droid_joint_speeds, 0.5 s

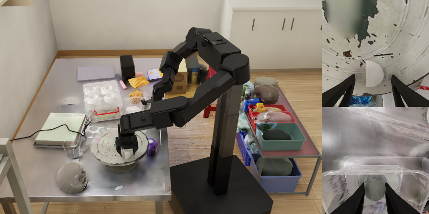R joints -13 46 61 -115 -53 -63 64, 247 -245 30, 6 -1 -100, -9 -100 0, 32. L joints 76 -20 -95 42 39 -68 -36, 556 182 139, 0 -4 -100, -99 16 -1, 59. Camera 835 1418 1278, -29 -77 -56, -94 35 0

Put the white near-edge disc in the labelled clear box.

[0.00, 0.00, 0.00, 0.00, 0.00, 0.00, 0.00, 0.29, 0.00, 0.00, 0.00, 0.01, 0.00, 0.01, -0.01, 0.46]
